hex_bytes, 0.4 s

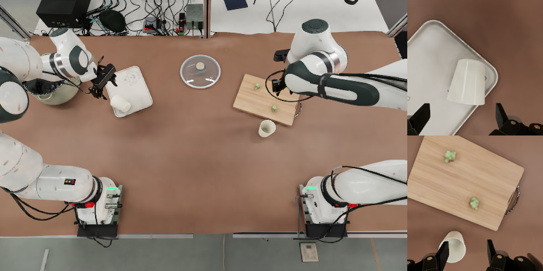R 352 789 493, 11 99 0, 99 -11 6, 56. L -488 913 576, 13 98 -13, -43 -6 -90, 89. Camera 1037, -1 94 35, 100 1 0

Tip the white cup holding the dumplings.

5824E9A6C7D77CF82360D7CB85680583A9BA8B4012
